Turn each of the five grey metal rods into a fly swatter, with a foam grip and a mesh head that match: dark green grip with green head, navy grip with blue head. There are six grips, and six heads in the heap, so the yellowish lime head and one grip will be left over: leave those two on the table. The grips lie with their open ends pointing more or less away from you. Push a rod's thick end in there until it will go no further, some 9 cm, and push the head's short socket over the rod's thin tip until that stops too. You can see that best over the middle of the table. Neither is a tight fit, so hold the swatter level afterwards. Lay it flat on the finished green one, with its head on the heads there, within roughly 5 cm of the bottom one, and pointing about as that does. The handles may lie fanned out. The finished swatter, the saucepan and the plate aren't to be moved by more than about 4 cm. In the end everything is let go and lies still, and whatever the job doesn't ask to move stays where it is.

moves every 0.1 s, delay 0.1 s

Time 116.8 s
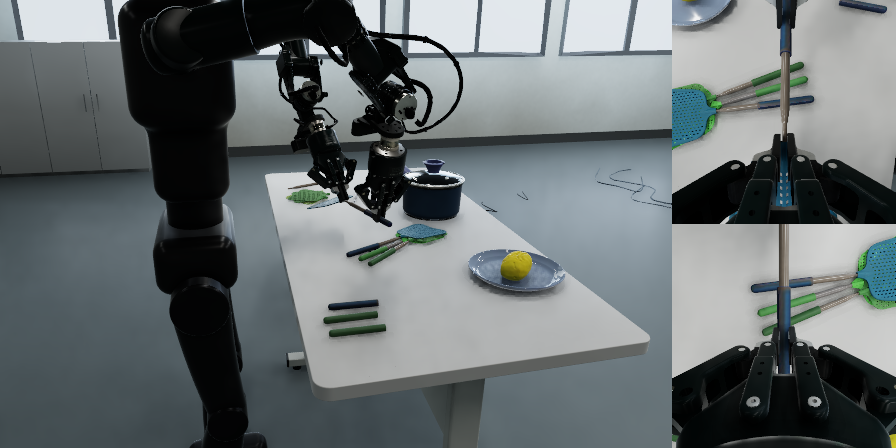C520 R528602532492595530413508452012e498496480 L508603558533582453587493548008e470498625

L504498495513500506492
L504499495513500506492
L504499494513500506492
L504499493508500503492
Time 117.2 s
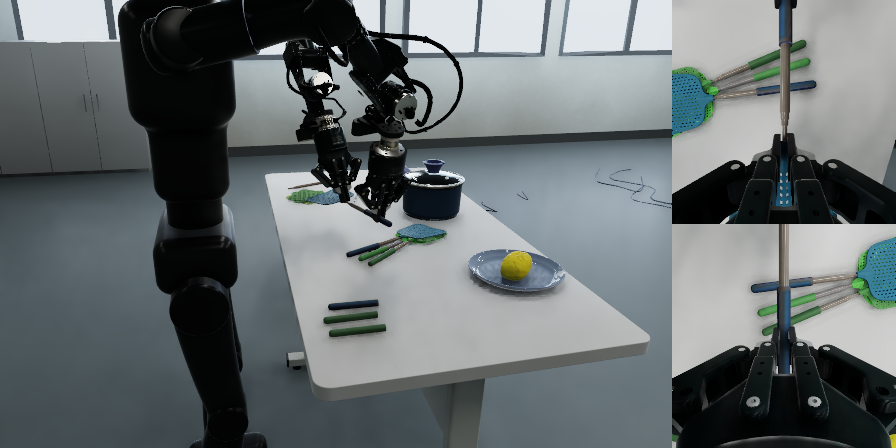C520 R528602532492595530413508452012e498496480 L508604557522594473587493548008e473495615

L505498492
L504499495
L504499494
L504499493
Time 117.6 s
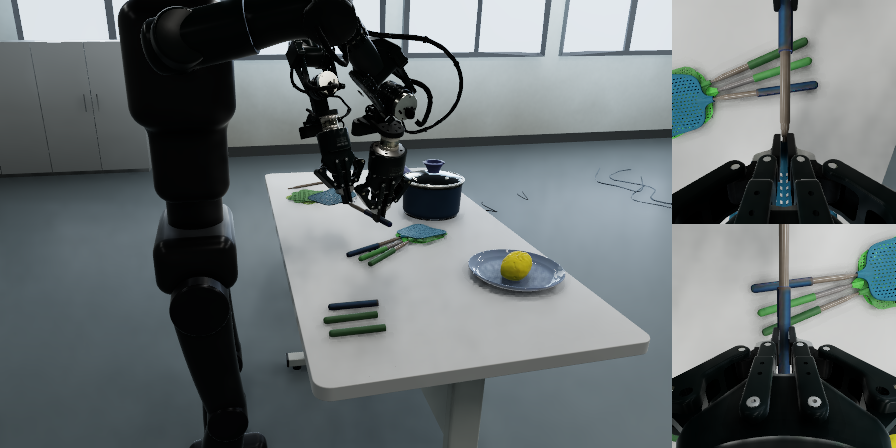C520 R528603531492595530413508452012e498496480 L510604555522594475588492548008e474495609

L504498493
L503498493
L503499494
L504499494496501498492
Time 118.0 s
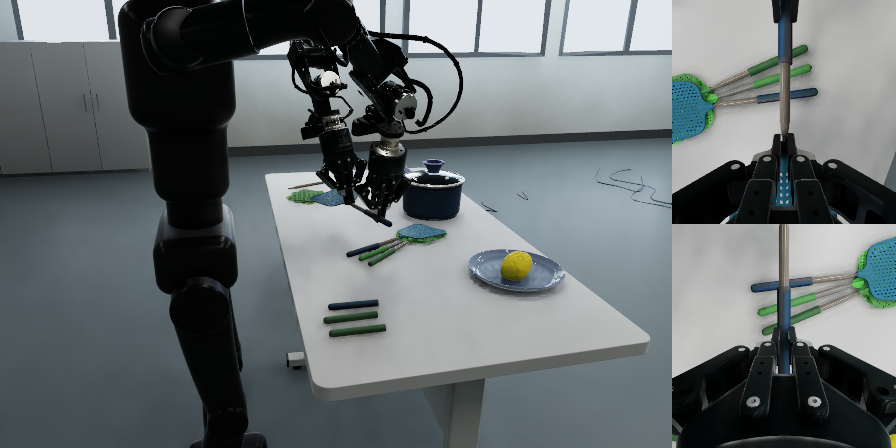C520 R528602531492595530413508452012e498496480 L511603553522594475588492548008e475495608

L504499493492501496492
L503498495494500497492
R498499503 L502498497
R498499503 L502497497
